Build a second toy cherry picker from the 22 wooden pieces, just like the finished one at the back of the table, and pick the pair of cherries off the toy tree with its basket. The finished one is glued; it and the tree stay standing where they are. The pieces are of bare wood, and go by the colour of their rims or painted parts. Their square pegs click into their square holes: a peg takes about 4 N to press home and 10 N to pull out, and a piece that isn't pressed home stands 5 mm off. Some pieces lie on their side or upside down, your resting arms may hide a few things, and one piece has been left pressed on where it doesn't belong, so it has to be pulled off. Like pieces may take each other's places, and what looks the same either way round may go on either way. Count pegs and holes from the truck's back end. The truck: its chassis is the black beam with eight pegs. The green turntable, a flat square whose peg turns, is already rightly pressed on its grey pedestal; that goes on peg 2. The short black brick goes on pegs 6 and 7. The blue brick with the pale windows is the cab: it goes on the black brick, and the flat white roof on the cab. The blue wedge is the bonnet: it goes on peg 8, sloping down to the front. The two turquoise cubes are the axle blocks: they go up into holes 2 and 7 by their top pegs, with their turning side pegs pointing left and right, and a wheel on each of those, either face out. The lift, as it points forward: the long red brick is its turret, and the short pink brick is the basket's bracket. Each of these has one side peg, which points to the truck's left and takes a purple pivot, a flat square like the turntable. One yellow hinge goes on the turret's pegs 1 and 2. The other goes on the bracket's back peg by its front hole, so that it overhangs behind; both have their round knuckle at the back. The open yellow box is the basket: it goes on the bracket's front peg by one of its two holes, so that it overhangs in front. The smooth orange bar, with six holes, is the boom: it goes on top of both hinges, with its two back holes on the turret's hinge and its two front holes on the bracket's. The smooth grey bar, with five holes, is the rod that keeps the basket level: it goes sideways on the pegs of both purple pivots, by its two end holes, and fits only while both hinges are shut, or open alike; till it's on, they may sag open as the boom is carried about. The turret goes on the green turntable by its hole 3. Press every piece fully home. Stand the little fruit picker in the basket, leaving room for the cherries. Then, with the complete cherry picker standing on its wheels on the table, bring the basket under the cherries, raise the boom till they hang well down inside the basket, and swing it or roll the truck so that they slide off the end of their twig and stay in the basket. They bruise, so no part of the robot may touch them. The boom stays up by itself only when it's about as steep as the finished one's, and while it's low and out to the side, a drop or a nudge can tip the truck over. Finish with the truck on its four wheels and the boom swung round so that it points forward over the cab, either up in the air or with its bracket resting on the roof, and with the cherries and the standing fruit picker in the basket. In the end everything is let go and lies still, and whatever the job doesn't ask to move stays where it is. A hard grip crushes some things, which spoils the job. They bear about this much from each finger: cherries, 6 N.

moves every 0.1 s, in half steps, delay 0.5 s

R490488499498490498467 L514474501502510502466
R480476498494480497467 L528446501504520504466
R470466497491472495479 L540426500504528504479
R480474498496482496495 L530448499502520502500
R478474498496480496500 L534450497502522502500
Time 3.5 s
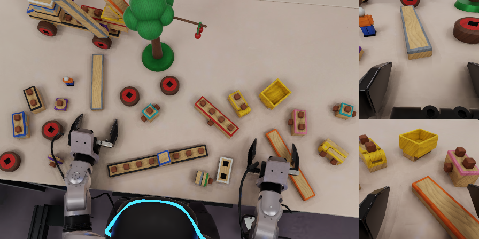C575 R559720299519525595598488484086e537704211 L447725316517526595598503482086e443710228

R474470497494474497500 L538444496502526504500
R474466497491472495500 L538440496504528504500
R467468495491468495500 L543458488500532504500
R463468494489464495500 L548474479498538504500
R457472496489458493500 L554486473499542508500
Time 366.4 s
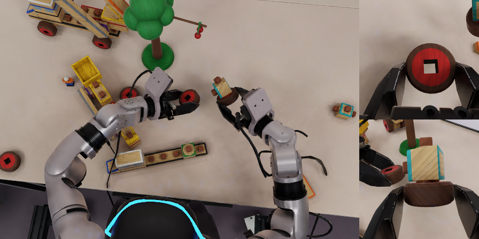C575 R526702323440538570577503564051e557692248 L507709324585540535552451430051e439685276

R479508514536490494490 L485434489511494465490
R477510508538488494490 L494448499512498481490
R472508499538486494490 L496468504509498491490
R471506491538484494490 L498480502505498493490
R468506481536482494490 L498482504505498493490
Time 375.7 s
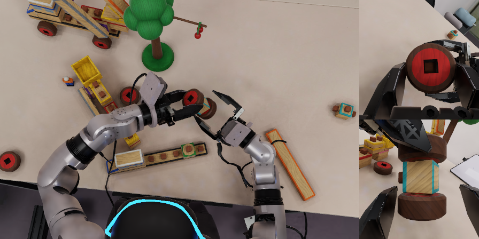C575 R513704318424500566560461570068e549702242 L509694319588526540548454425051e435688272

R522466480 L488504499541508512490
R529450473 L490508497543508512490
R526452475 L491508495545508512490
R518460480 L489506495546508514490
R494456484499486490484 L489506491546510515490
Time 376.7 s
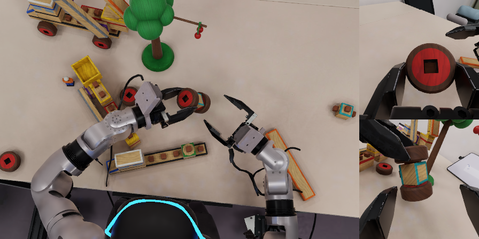C575 R519697312424503565559462571063e555698238 L505694318589517542545489411051e431688269

R480524482485478475500 L481512468516528518490
R481526492490486483500 L487508475511520513490
R482524500495494488500 L492504485507514507490
R488522503497498490500 L493500489507510505490
R492516505499498490500 L495500490505508506490
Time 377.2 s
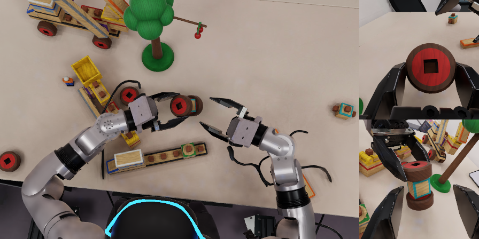C575 R512692308414526543531460586053e560691243 L501696313593519530527517405051e428687267

R492512505501498492500 L493502495505506506490
R493510507501498492500 L495500492505508506490
R493512507499498492500 L493502493505506506490
R495508509499498494500 L494502497503504506490
R501506506 L496504498
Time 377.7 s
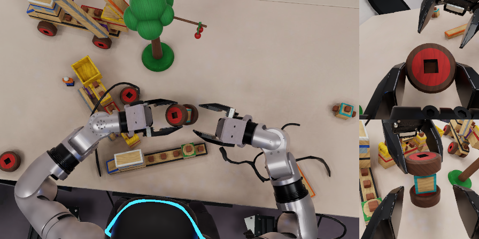C575 R508697306413535534521464591053e560689247 L499696308595523520515523404051e426685266

R503502506
R505498506 L498504502
R505496506 L498504502
R505496506 L498504502
R505496506 L498504502
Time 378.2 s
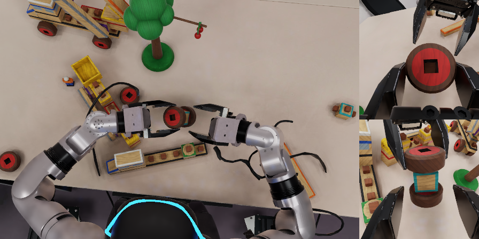C575 R506700306413539531518465592053e559689248 L499696307596525516510526404051e425684266

R505496506
R502496504
R500496502
hold
hold
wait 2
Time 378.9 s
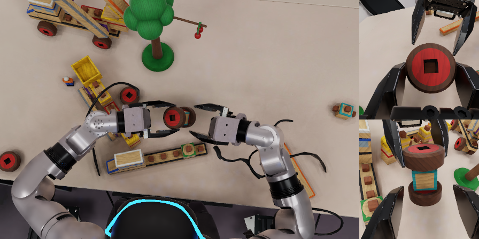C575 R506700306414539532517464592053e559689248 L498696307595525516509526404051e425683266

R492508501502500502500
R484518504502498504500
R479522506
R482524506
R484518506500500500500
R486514505
R486512505
R486510503
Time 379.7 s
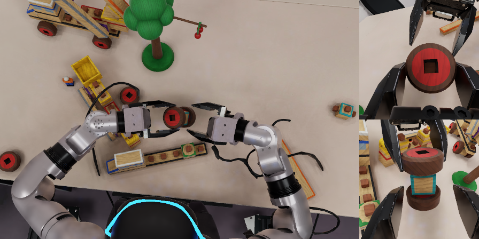C575 R504701307413537532517463591053e558690249 L498696307595526516510526404051e425683266

R486510503
R490510503
R492508503
R496506500498500500460
R498506500498500500460
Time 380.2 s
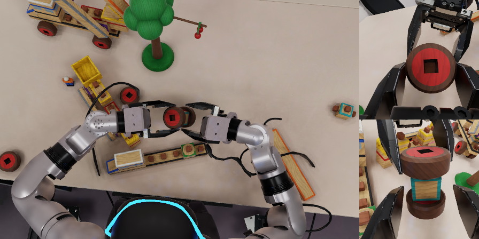C575 R501703308412536532517462591053e556692250 L498696307595526516510526404051e425683266

R498504500500500500460
R500504500500500500469
R500504500500500500469
R500504500500500500469
hold
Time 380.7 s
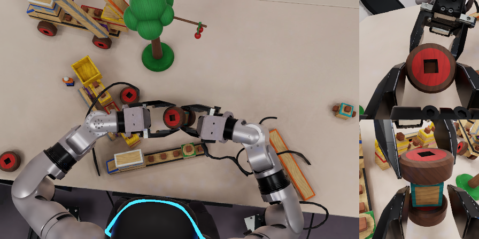C575 R499704309412536531517463591031e555692251 L498696307595525517510526404051e425683266

hold
hold
hold
L500498498500502498518
L500498498500502498518
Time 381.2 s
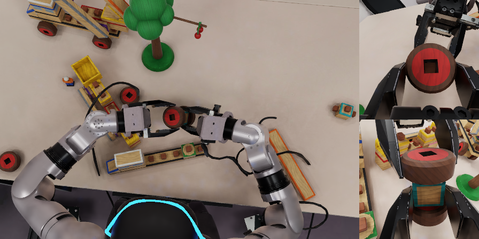C575 R499704309412536532517462591031e555692251 L498696307595526517510526404051e425683266

L500498500500500498516
L498502504
L500502504
hold
hold
L494492497
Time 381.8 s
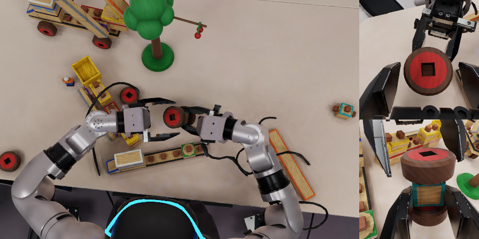C575 R499704309413537532517463591031e555692251 L498696307596525515508526404068e425683266

L489482495
L480462486
L474448483
L459474470496500500479
L450506461488498501479
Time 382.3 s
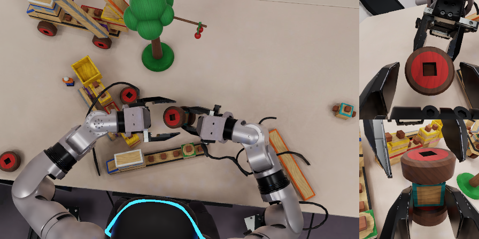C575 R499705309413537532517463591031e555692251 L498696307595525516510526404068e424682265

L443526455486496501488
L441514454488494501500
L439504454488494503500
L437496452488496505500
L463492470492498501500
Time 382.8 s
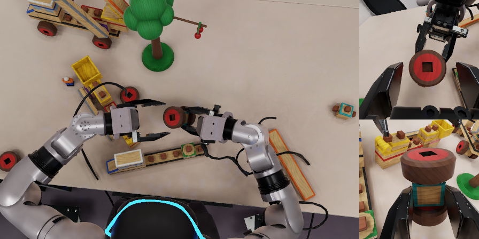C575 R499704309413537532517462591031e555692251 L490692303595528518512522403049e419676260

L463498470492498503500
L452506465489498507500
L435514456485496514500
L450530467489496509500
L461554474491496507500
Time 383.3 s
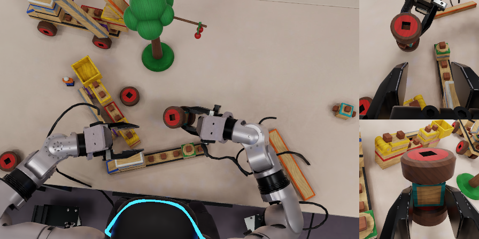C575 R499704309413537532517462591031e555692251 L476695293592534519516512402048e413666248

L470568479493498509500
L472558483493500511500
L485552487493500511500
L493548489493500509500
L497550488493500509500
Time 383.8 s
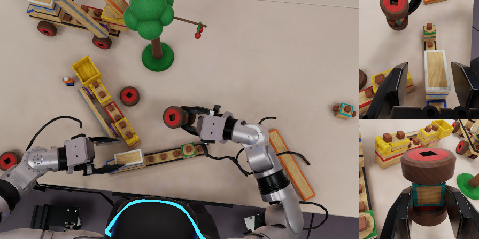C575 R499704309413537532517462591031e555692251 L467699286590540518518505402048e413656245

L495542492495498509500
L495536492495500507500
L497532492495500507500
L497530492495500507500
L497528490495500507500
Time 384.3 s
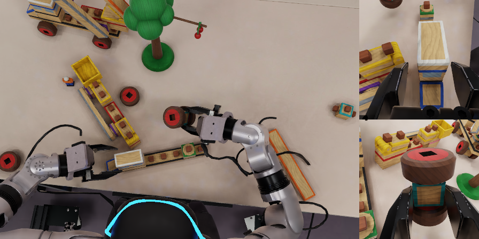C575 R499704309413537532517462591031e555692251 L465709284588545518518503402048e412662244

L495528492496500504500
L495524492
L495518492
L495512492496500504500
L495510492
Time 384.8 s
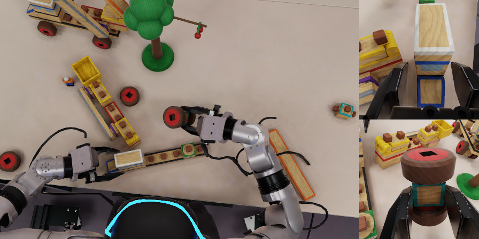C575 R499704309413537532517462591031e555692251 L465714284586547517519502402048e411666244

L497510492
L497508492
L497506494
L498504496
L498504496
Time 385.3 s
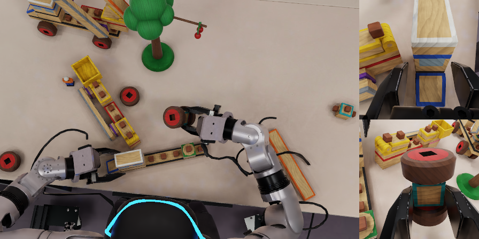C575 R499704309413537532517462591031e555692251 L465716284586548518519502402048e411668244

hold
hold
hold
hold
L508504503
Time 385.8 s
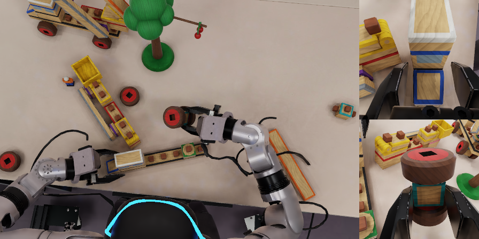C575 R499704309413537532517462591031e555692251 L465717283586549517519501402048e411668244

L517508504
L525512506
L524510504
L520510502
L516508502
L516508502
L516506502
